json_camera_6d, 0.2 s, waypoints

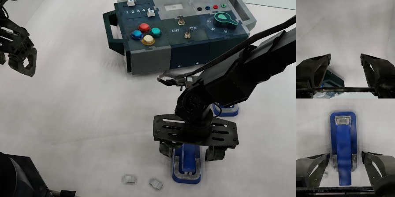R 85 117 593, 1 59 81, 99 10 -9, 67. L -258 -65 557, 7 46 88, -90 -36 25, 68. Camera 567, 0 -61 -80
{"right": {"position": [0.085, 0.117, 0.593], "rotation": [0.135, -0.800, 0.585, 0.991, 0.102, -0.089], "gripper": 0.067}, "left": {"position": [-0.258, -0.065, 0.557], "rotation": [-0.435, 0.811, -0.392, -0.898, -0.359, 0.254], "gripper": 0.068}}

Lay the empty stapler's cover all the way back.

{"right": {"position": [0.080, 0.120, 0.562], "rotation": [0.108, -0.871, 0.480, 0.994, 0.088, -0.064], "gripper": 0.045}, "left": {"position": [-0.258, -0.065, 0.557], "rotation": [-0.436, 0.810, -0.392, -0.897, -0.360, 0.255], "gripper": 0.068}}
